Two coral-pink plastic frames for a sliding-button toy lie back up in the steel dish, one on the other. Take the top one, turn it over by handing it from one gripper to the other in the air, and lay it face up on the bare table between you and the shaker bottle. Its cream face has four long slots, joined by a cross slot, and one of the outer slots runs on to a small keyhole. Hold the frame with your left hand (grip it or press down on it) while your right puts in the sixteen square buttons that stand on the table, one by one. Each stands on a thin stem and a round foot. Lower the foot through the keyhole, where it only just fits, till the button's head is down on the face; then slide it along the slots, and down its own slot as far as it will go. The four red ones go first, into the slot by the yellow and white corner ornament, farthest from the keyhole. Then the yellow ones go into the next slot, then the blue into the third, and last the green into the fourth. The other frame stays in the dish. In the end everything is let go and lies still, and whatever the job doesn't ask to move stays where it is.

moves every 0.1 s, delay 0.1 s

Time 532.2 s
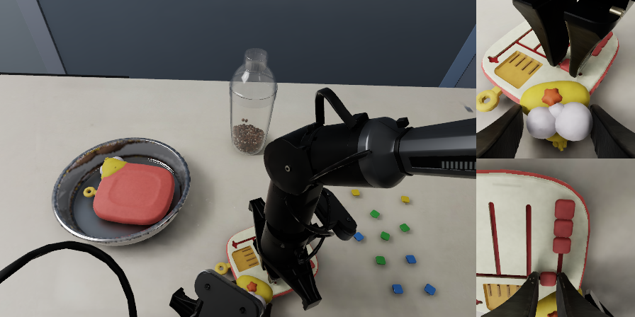C547 R520621302496600496539498408013 L512624294545554571585499447055

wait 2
R497500500
R494501500
R492501500
R489501500
R489501499
R489501498
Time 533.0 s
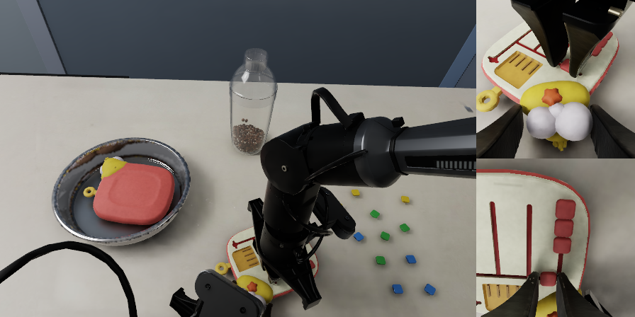C547 R520621302498600496539497408013 L512624294545554571585499447055

R490501496
R491501494
R492501493
R493501492
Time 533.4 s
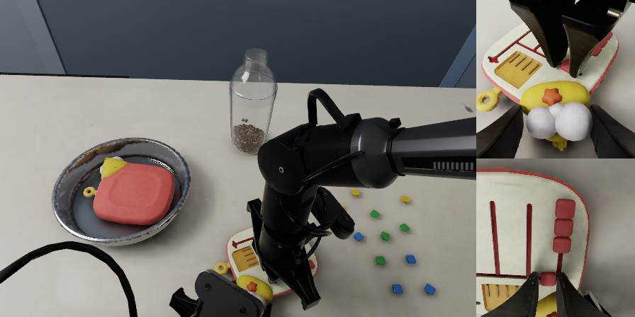C547 R520621302499600496540497408013 L512625294545554571584500446055

R493501494
R492500495
R491500495
R491500496
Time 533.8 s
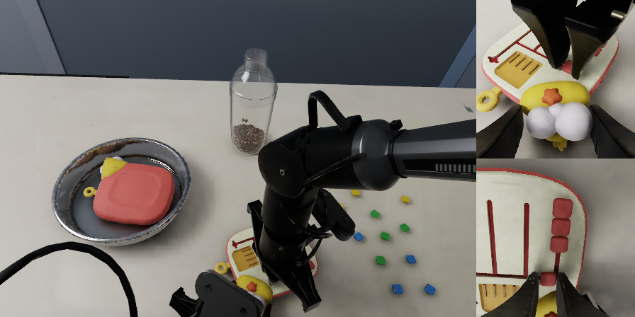C547 R520621301499600496540497408013 L511625294545554571584501446055

R491500496
R491500496
R492500497
R493500497
R494500498
R495500498
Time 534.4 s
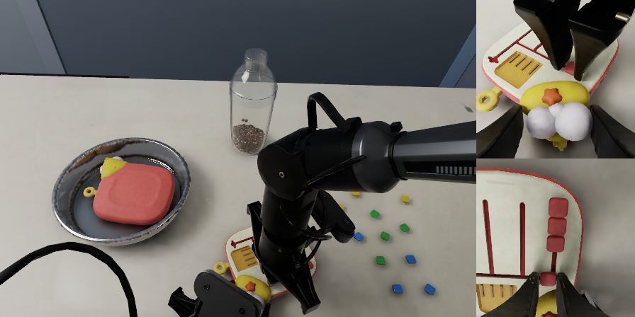C547 R520621301499600497539497408013 L511625295545554571584501446055

R496500499
R496500499
R496500499
R497500499
R497500500
R498500500
hold
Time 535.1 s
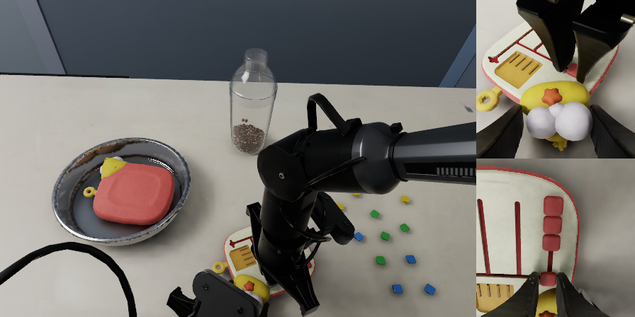C547 R519621300498600496539497408013 L511625295544554571585501447055

hold
R501500501
R503500502
R505500503
R507501504
R508501505
R509500506
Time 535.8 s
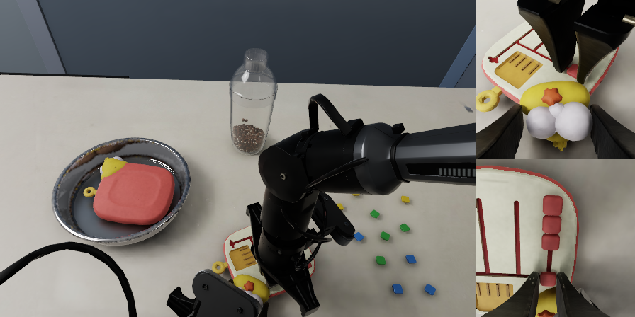C547 R519621300497600496539498408013 L511625295544554571585501447055

R509501506
R509501505
R509501505
R508500505
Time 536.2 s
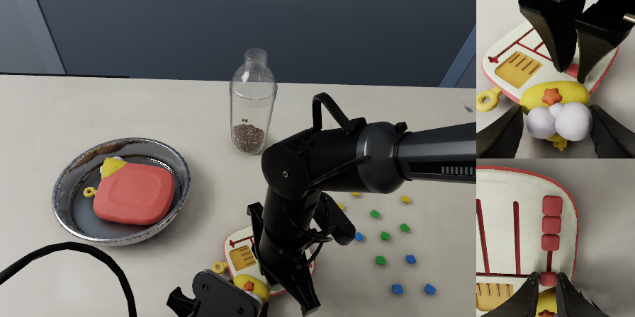C547 R519621300496600496539498408013 L511625295544554571585501447055

R508500505
R509501505
R508501505
R506501504
R505501503
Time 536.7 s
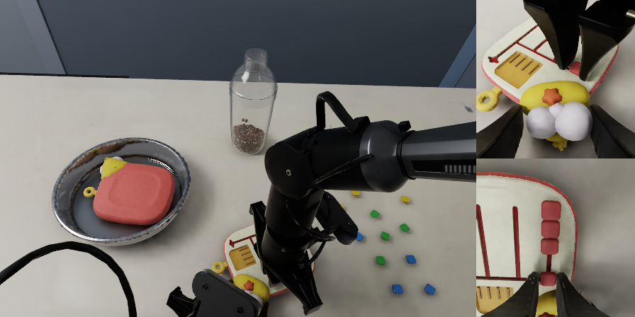C547 R520621301496600496538497407013 L510625295544554571585501447055

R504501503
R504501502
R504500502
R503500502
R503501501
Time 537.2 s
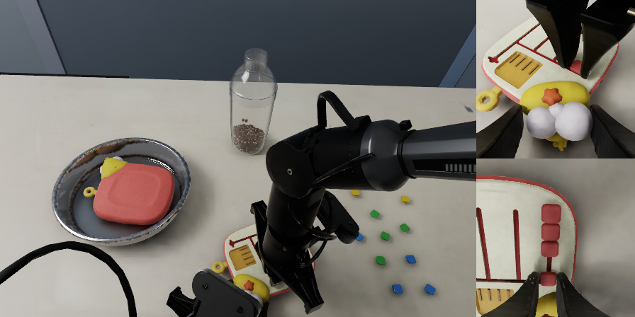C547 R521621301497600496538497408013 L510625295544554572585501447055

R502500501
hold
hold
R505501503
R508501505
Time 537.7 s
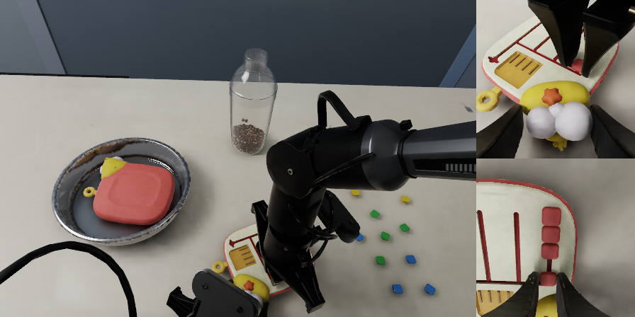C547 R521621301497600496538497408013 L510625295544554572585501447055

R510501505
R510501505
R508500504
R506500503
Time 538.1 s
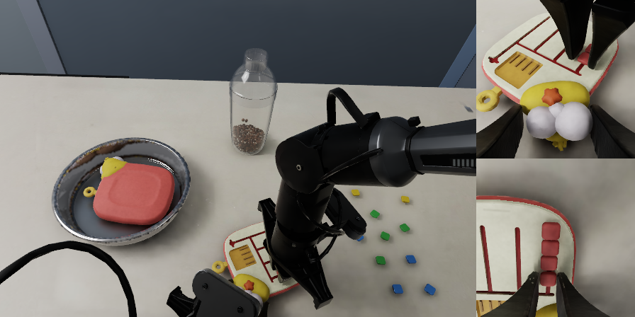C547 R524621302497600496539497408013 L510625295544554572585501447055

R505500503
R505500504
R501500503
R499500501
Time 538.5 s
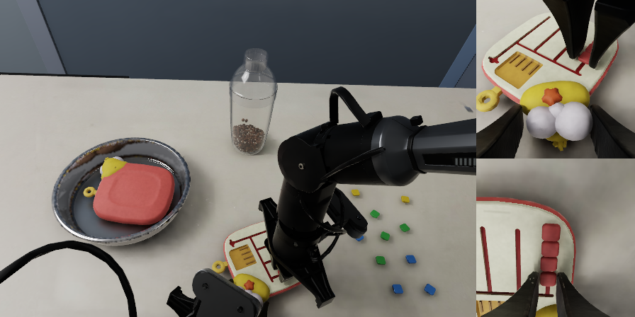C547 R524621303497600496540497408013 L511625295544554572585501447055

R498499501501501499514
R498500501501500499510
R499495501501500499507
R497490500
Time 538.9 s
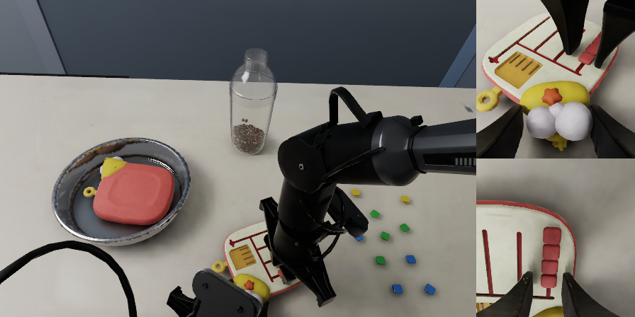C547 R524621303498600496540497408022 L511625295544554572585501447055

R499490515500496500500
R499491530501491501500
R496492531502491502500
R497492536503489503500 L500501499500502503490
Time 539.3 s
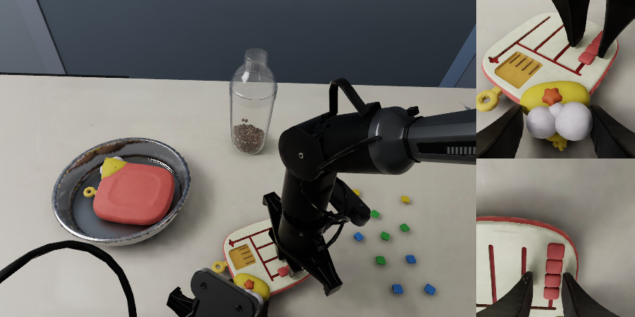C547 R528621307502600493546493411022 L510624296544554572586499449055

R498491545505487504500 L501501497500503503490
R500491554506485504500 L501501497500503503490
R504491561508484504506 L502501495500503502490
R510491569510483504506 L503502492500504503490
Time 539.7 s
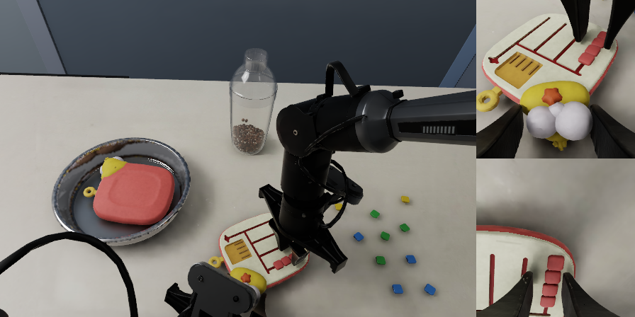C547 R528620310502599486556487418023 L510624298541554574588498452055

R514492574513483504500 L504502490500506503490
R521493580516483504500 L503503488500506504490
R519493574518489503500 L500506487500507505490
R527493578518488501500 L501507484499507505490
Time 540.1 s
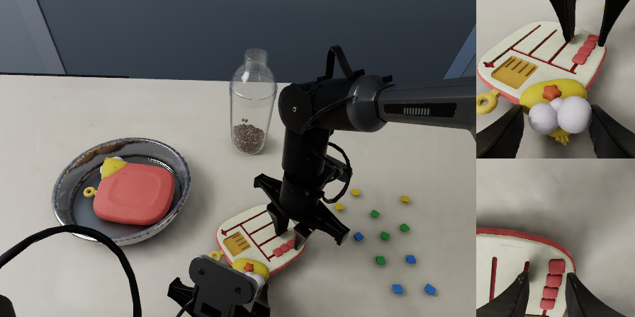C547 R531621320500599484569488429029 L510623299541552575589497454054

R517492563513487502500 L505503489500506503490
R511493548507484503500 L504501496500504501490
R510493541505484503500 L502500499
R511493537505487503500
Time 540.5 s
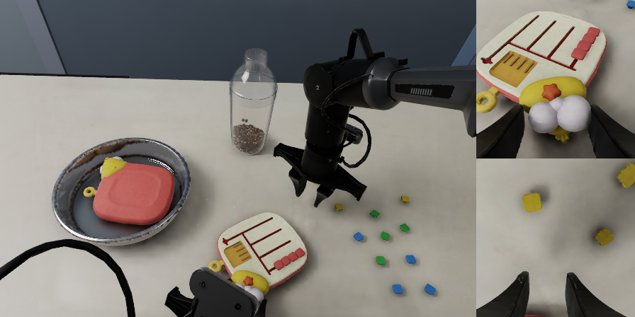C547 R541622340502600496579496439029 L510624295543554572586500449053

R505492528505490503500
R502491525505492503500
R500491522506493503500
R500490522506493503500
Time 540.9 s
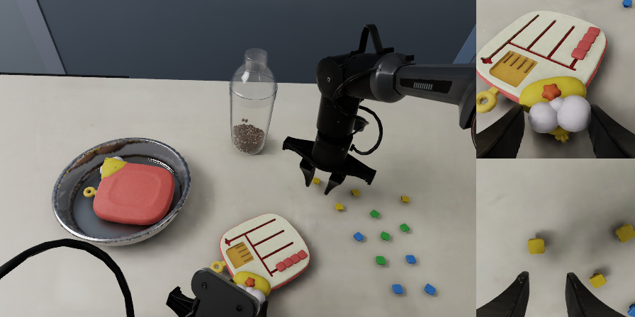C547 R547623347502600497586497449029 L510624295544554571585500448053

R499490521506494503500
R496490519506496504500
R493493516505498503500
R490495513504499503500
